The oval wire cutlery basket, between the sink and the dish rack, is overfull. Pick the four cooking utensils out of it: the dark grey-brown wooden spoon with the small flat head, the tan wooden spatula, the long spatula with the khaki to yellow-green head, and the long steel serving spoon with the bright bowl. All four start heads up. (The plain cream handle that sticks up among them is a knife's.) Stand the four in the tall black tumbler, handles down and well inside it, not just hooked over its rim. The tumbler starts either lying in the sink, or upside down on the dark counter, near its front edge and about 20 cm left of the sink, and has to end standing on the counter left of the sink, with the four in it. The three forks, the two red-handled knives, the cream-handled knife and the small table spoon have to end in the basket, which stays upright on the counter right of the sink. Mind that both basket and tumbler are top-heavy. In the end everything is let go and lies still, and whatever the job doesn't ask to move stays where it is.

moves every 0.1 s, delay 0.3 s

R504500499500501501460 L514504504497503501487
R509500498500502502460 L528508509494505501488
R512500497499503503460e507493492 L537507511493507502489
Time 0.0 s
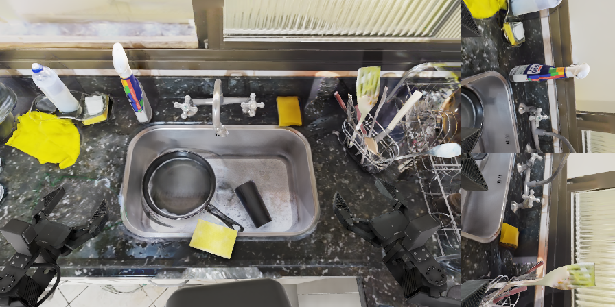C564 R578669315470525592595501531108e579689184 L418673311524529593597500475109e416685180

R509500498499502502460e512489489 L525502508496505502495e479500522
R511502497499502501460 L524501509497506502500e478498525
R511502497499503502471 L529508510494506502500
R513501497499503503483e507490489 L535508511493507501500
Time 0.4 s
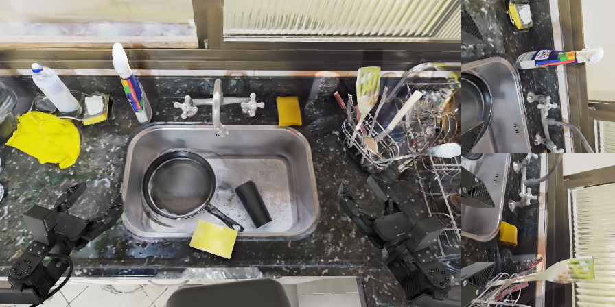C564 R580668315471524593596505529064e580688183 L429676314530537588595499468095e411687189

R509500498500502502494e512486487 L524502509496505501500e483498532
R511503497499502500500 L523502510496505501500e482494532
R511503497499503502500 L527508510494506502500
R513501497499503503500e508490491 L535507512493507502500
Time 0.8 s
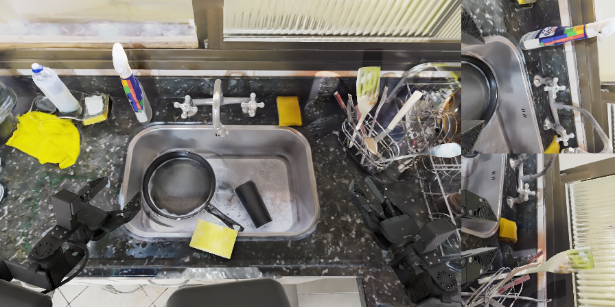C564 R584668314473523594596508526036e582686180 L441679317536545582592498461096e405688203

R509501498e512486488 L524502509496505501500
R510503498498502501500 L525500510497505500500e490491531
R510503497499503502500 L529507510494505501500e483483532
R513501497499503502500e505490491 L534511510492507502500
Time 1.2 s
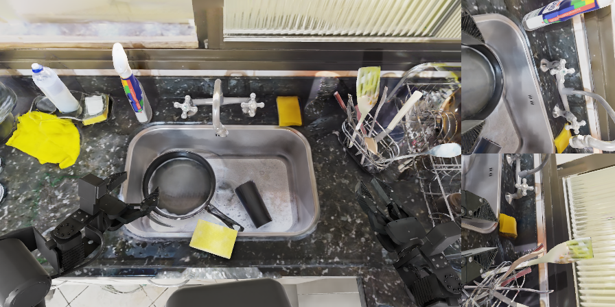C564 R587668313475523594597511523035e584682177 L451683321541552575589496455096e401687219

R509500498e509487490 L523506508495505502500
R510502498499502501500 L524505506495503502500e484479523
R511501497499503502500 L530508506493501502500e482474528
R513501497499503502500e504490492 L534514505491502502500
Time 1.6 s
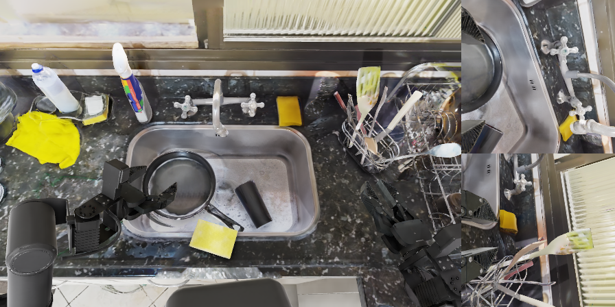C564 R591669312477523594597514520035e587679174 L462686324545559567586493449096e398683232

R510501498e507487491 L524509503494502501500
R509503497499502502500 L524507502495500502500e501488524
R510501497499503503500 L530509501493497502500e508490529
R513500497499503502500 L535513500491497503500
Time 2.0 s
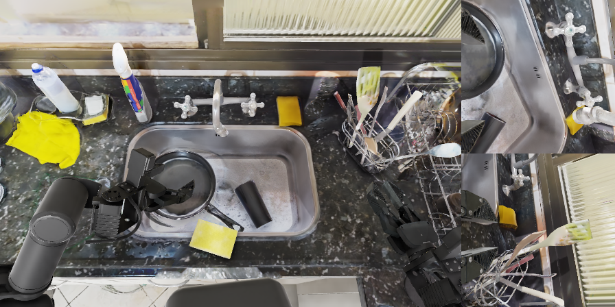C564 R594669311479523595597517517035e588676172 L473689326544566560585490448096e395676243

R510500498e505489493 L526508500494498502500
R510500498500502502500e506487491 L526508498494496502500
R511503497499503503500 L530510497492493502500
R513503497499504503500 L538512493491493502500e523498525
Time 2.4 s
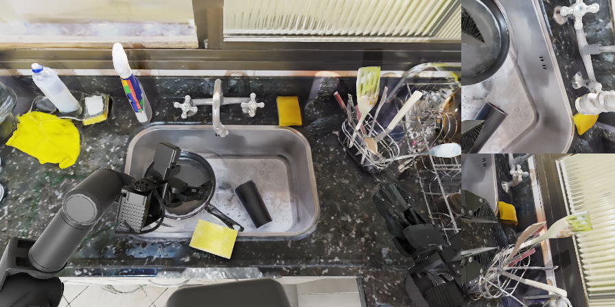C564 R598668310481523595597520514035e589674171 L484693326540573555588488453096e400675253

R513501497499503503500 L536512493491491503500e523496524
R514500497499503503500e505492496 L534513493492490504500
R514500498499503502500e506491496 L533512492492492502500
R513501498499503502500 L531512493492492503500
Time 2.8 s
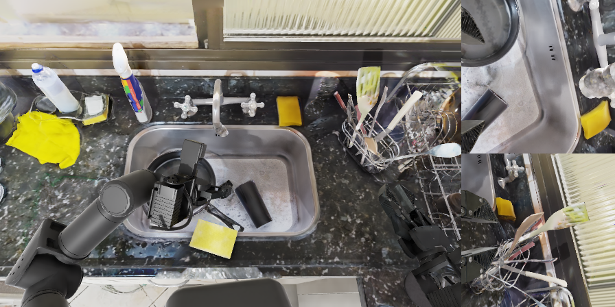C564 R602669309483523596596525511035e591671169 L495698325530581551594486467096e409674262

R514500499499504503500 L531512494492490504500e515459539
R513499499499503502500 L529510494494492504500e520462534
R513498500500503502500 L527510495494492505500
R513498501500503503500 L530512495492491504500
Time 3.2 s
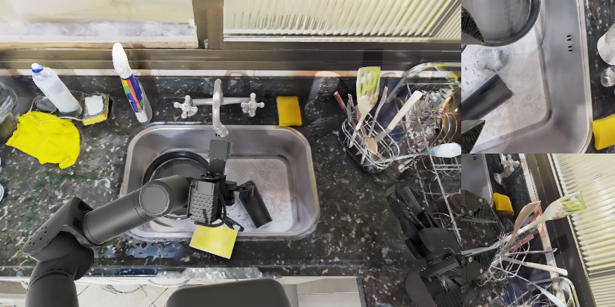C564 R607669309487524596596529506035e592670168 L509703322521588543597485483096e417667273

R512498501499503503500e508492499 L530510495493492504500
R514497501499503503500e510491499 L526515497492489504500e538478517
R517499501499504503500 L527519498491487504500
R513499501499503502500 L517513500494492503500
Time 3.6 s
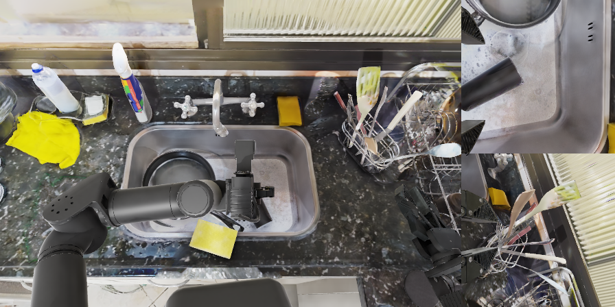C564 R611668309489524597594533502035e593669169 L521708319512593535599489497096e429656283

R512497502499502502500 L508519503493491502500e520493504
R515496503499503503500 L502529507491486502500e519495503
R517496504500504503500 L496533511491485502500
R514496504500504503500 L491531511492487501500
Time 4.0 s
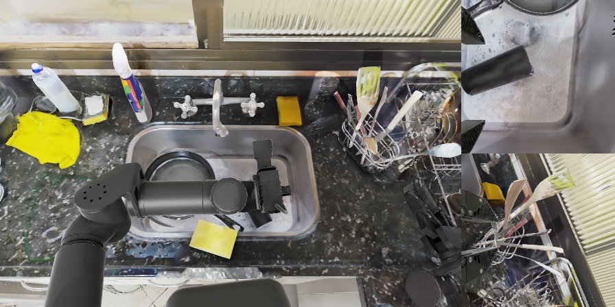C564 R616667310492525596593537498035e597667169 L528715318504597525599492513096e441653287

R512497503500503503500 L489528510493489501500
R507497502 L495516505496494500500e504491503
R506498502499501501500 L496512504497496500500e503487505
R506498502 L493510508498496501500
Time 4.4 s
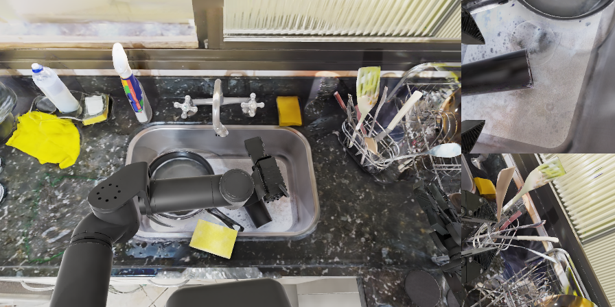C564 R621666311496525597591541494035e599667171 L525727323499599514595497532096e445653287

R507498502500501501500 L493513507498495501500
R505499501 L496512504498496500500
R504499501500502501500 L498510502498497500500
R503498501 L497507502498497500500e503498501
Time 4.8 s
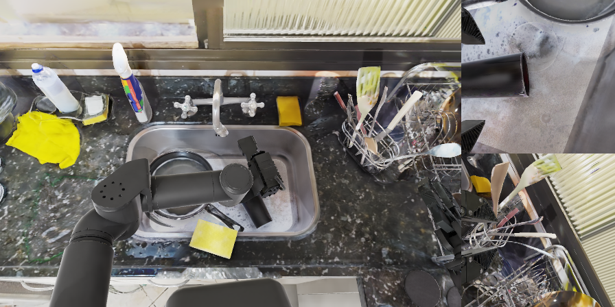C564 R624666312496526597590543492035e601666172 L523731325498599510593498538096e446652288

R503498502 L498506501498498500500e503497501
R503498502 L497505503499498501500
R503499501 L498505503499498500500
R503499501 L499505502498498500500
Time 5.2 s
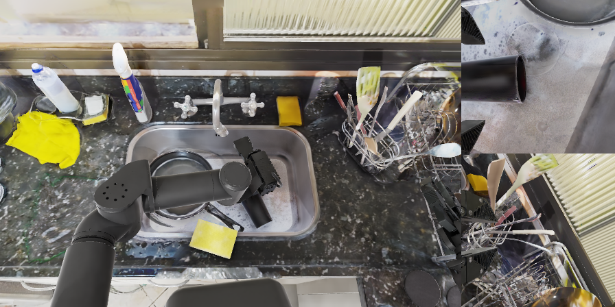C564 R625665312497526597590544491035e601667173 L522735325498600507591499542096e447652287

R502499501500501501500 L499504500
R501498500
L502500499
hold
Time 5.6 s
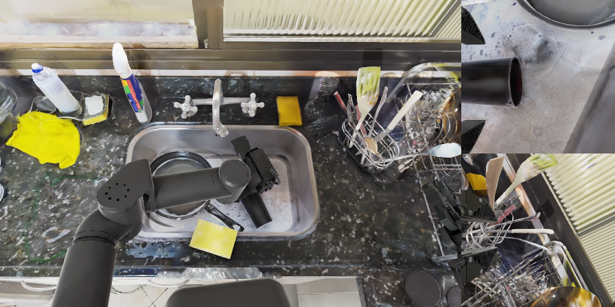C564 R626665312498526597589544490035e602666173 L521737327497600505590500544096e447652287

hold
hold
hold
R500504515 L501508497
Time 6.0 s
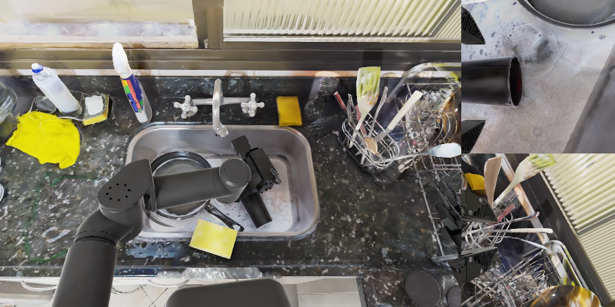C564 R626665312498526597589544490035e603667174 L521737327497600505590500544096e448653287

R500509529 L502517495499500499500
R498510531 L502519494
R498509528 L500517497
R499508526 L500514500
R499507524 L499513501
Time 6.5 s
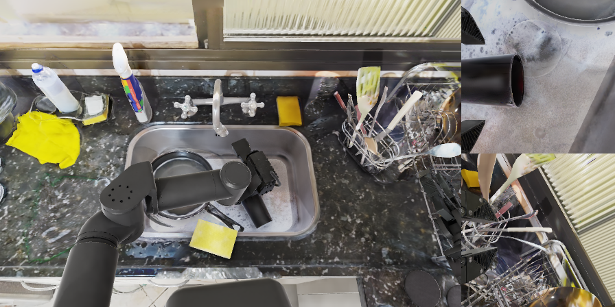C564 R626667320498526597589544490035e606668179 L522741325498600504590500544096e449654286

R499506518 L499511501
R499505515 L500510500
R500504512 L500509500
R500503510 L499508500
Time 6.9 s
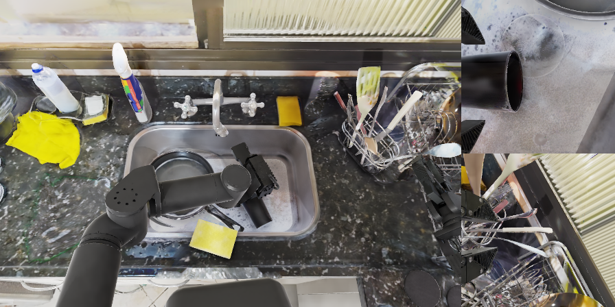C564 R626670329498526597589544490035e610669186 L522746325498600504590500544096e450657285

R500503508 L499506501e501508496
R500503508 L499506501e501507496
R500503507 L501506499
R500503507 L501505500
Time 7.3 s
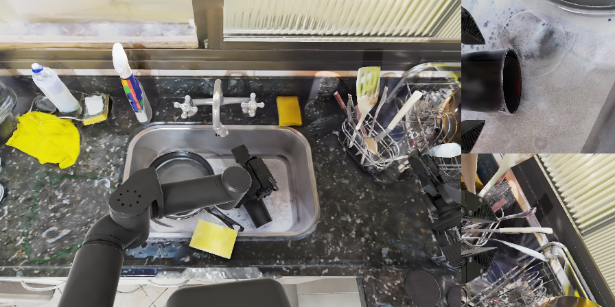C564 R625671333498526597589544490035e612669190 L522749325498600504590500544096e451658285

R501503507 L500505500
R501502505 L499504500
R501501502
hold
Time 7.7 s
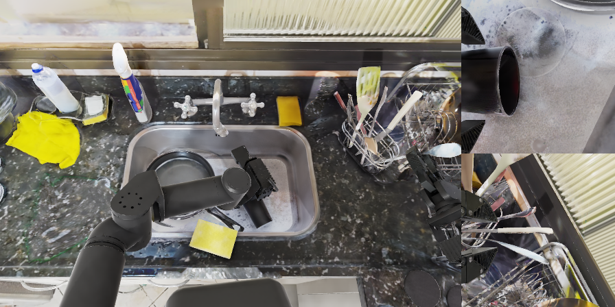C564 R625672336498526597589544490035e613669192 L522751325498600504590500544096e451660284

hold
hold
R500501500500500500465 L500500500500501500460
R500501500500500500465 L500500500500501500460
R500501500500500500474 L500500501500500500460
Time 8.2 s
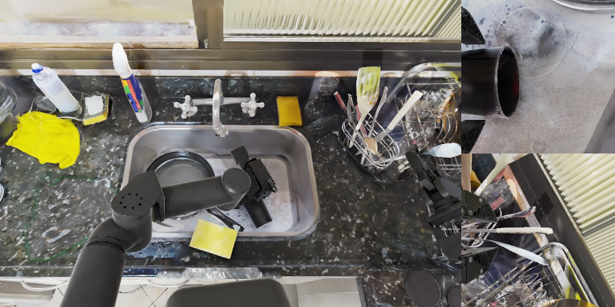C564 R625672336498526597589544490035e613669193 L522751325498600504590500544096e451660284

R500500500500500500493 L500499501500500500477
L500499500500500500478
L500499500500500500478
L500499500500500500478
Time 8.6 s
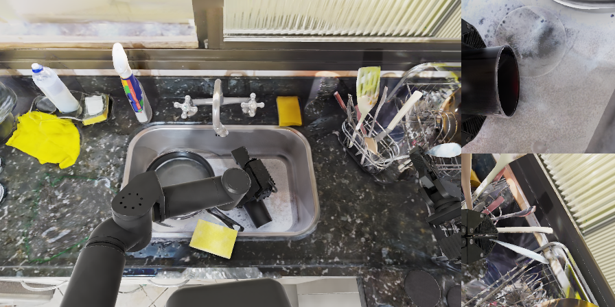C564 R625672337498526597589544490002e613669193 L522752325498600504590500544073e451660284

R505489497 L502486502
R511477494 L503473503501501500490
R516466493 L507463508505505501490
R518464492 L507462509508509502490
R521457490 L509462509509511502490
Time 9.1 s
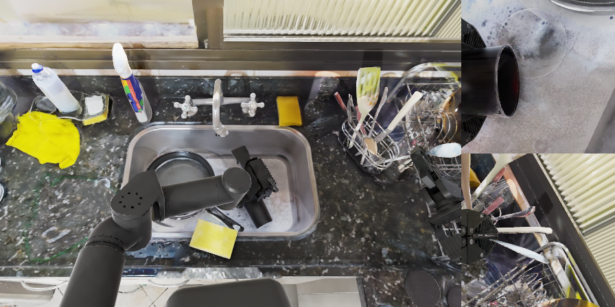C564 R627668335497526597589545490002e614668193 L523747325498600504590500543073e451658285

R525451488 L508463508509511503490
R527447488 L507463509509511503490
R526447488 L508463509509512503490
R516467493 L505477505506507502490
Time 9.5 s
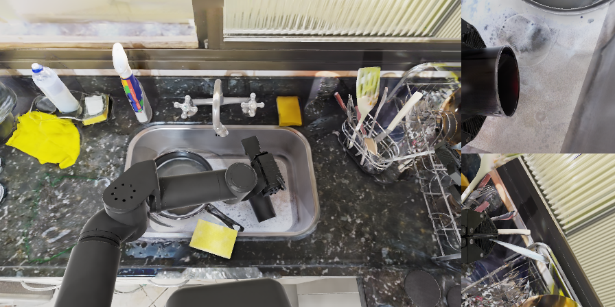C564 R634653332497526596589545491002e619661194 L525732329496599516595499530073e450651288

R507487497 L502491502503502501490e501489503
Le500494501
hold
hold
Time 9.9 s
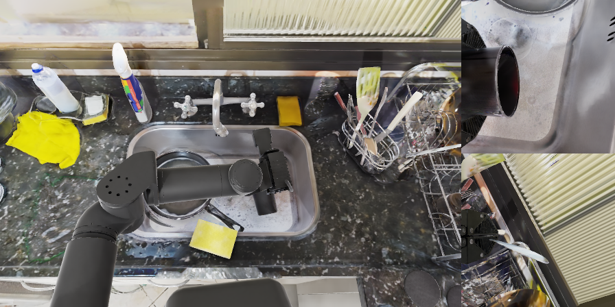C564 R640639329498526597589544490002e623655196 L527723331495597524598500521073e450645290

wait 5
R490491507499497498499 L502493503505503497490
R479483514498495497499 L505486505510507495490
R477480515499495497499 L503485506509507496490
R478482514499494497499 L503485506510507496490
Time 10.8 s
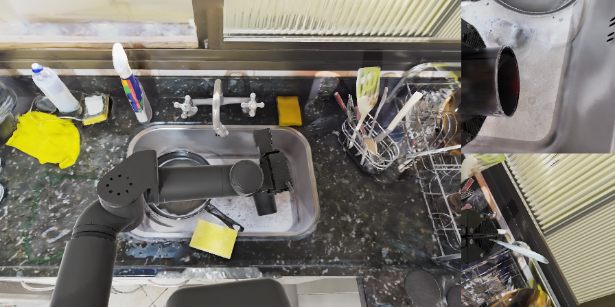C564 R640639329497526596589544491002e624654197 L528722331497596527598498519073e449643290

R477480515498494496499 L504483507512507496490
R478481515499495496499 L502486505510506496490e488488502
R477481515499495497499 L503486505509507496490e488488502
R476481516498494497499 L502483508511508496490
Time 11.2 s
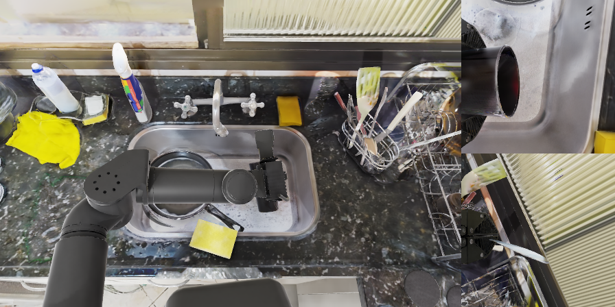C564 R630631335491529595592540497002e628647203 L530715334506591542599490507073e444641291

R477482514498494497499 L503485507510506496490
R478482514499495497499 L503486506510506496490
R476481515499494496499 L504484506511507496490
R477482514499494496499 L502486506510506496490
